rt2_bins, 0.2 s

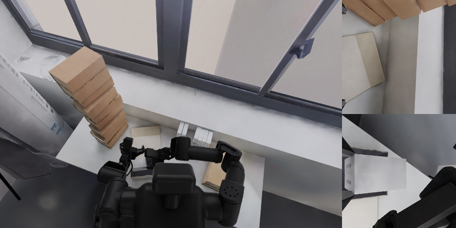R 264 147 152, -11 65 -75, 99 17 0, 50. L 359 235 221, 81 -9 -58, -13 -99 -4, 107. Camera -84 15 1325, 52 0 -85, 5 -100 3

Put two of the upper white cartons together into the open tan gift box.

0 129 127 128 128 128 127 159 128 128 128 128 128 128 0
